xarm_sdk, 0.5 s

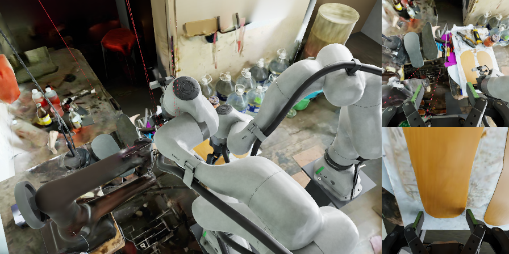R 277 138 26, -12 4 -99, 20 -98 -6, 90. L 347 353 397, 48 -2 -88, -1 -100 2, 90. Camera -266 591 1173, 55 -30 -78, -47 -88 1
right.set_servo_cartesian([276.8, 138.3, 25.6, -176.6, 6.2, 11.9])
right.set_gripper_position(842)
left.set_servo_cartesian([346.9, 352.9, 396.7, 178.4, -28.9, 0.5])
left.set_gripper_position(846)

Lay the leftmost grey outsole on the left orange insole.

right.set_servo_cartesian([279.3, 79.5, 71.5, -174.9, 3.8, 10.8])
right.set_gripper_position(850)
